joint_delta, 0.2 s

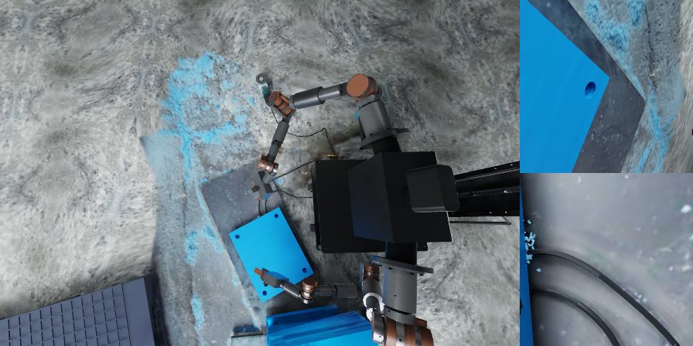R joints -47 72 20 -79 34 55 56, 452 -92 173, 34 34 -88, 32 -92 -23, 72. L joints -67 -106 88 -119 -11 43 -62, 443 341 218, 77 -32 -56, 52 -22 83, 67. Camera 444 62 1497, -1 -21 -98, -100 3 0

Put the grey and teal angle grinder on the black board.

R494483501482493503519501 L500500500500500500500498
